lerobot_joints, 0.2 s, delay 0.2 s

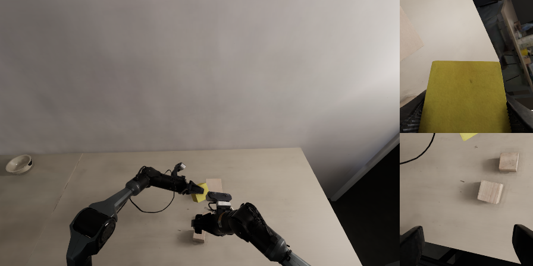R joints 46 70 -62 7 60 40, 197 -86 258, 26 39 -89, 7 -92 -38, 87. L joints -26 119 -84 -76 62 49, 358 -49 202, -4 -90 -44, -46 -38 80, 60. Camera -42 -63 950, 70 0 -71, -1 -100 -1
{"right_j1.pos": 46.0, "right_j2.pos": 69.6, "right_j3.pos": -62.0, "right_j4.pos": 6.7, "right_j5.pos": 59.8, "right_j6.pos": 40.0, "right_grip.pos": 87, "left_j1.pos": -25.6, "left_j2.pos": 118.9, "left_j3.pos": -84.0, "left_j4.pos": -75.8, "left_j5.pos": 62.0, "left_j6.pos": 48.6, "left_grip.pos": 60}

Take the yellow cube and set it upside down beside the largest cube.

{"right_j1.pos": 56.9, "right_j2.pos": 80.6, "right_j3.pos": -67.2, "right_j4.pos": -7.9, "right_j5.pos": 65.0, "right_j6.pos": 61.8, "right_grip.pos": 85, "left_j1.pos": -24.8, "left_j2.pos": 125.8, "left_j3.pos": -93.1, "left_j4.pos": -69.7, "left_j5.pos": 62.8, "left_j6.pos": 65.4, "left_grip.pos": 19}
